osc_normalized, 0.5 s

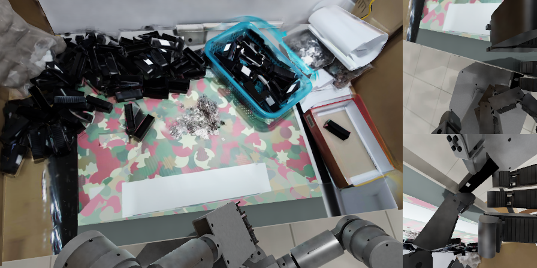R 207 -32 -10, 60 19 -77, 10 -98 -16, 17, tips -60 -76 128, -63 -103 127, -35 -108 115, -6 -90 64. L 220 23 73, -40 50 -77, 61 -47 -63, 121, tips -62 50 146, -92 188 127, -69 211 123, -11 105 33. Camera 276 105 655, 34 -17 -92, -12 -98 13

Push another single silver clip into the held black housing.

[0.000, 0.000, 0.000, 0.000, 0.000, 0.000, 0.74, 0.000, 0.000, 0.000, 0.000, 0.000, 0.000, 0.000, 0.000, 0.000, 0.000, 0.000, 0.000, -0.090, 0.000, 0.001, 0.000, 0.000, 0.000, -0.92, 0.000, 0.000, 0.000, 0.000, 0.000, 0.000, 0.000, 0.000, 0.000, 0.000, 0.000, 0.000]
